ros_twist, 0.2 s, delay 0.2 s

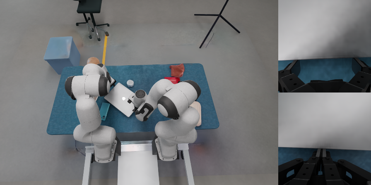R 273 -18 44, 6 6 -100, 77 -63 1, 1. L 484 235 32, -8 -11 -99, -77 64 -1, 85. Camera -189 -10 1253, 46 -2 -89, -3 -100 1

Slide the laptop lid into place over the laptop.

right_twist: {linear: {x: 0.069, y: -0.098, z: 0.001}, angular: {x: -0.02, y: -0.02, z: 0.61}}
right_gripper: {position: 0.000}
left_twist: {linear: {x: -0.069, y: -0.023, z: -0.004}, angular: {x: -0.01, y: 0.02, z: 0.53}}
left_gripper: {position: 0.085}
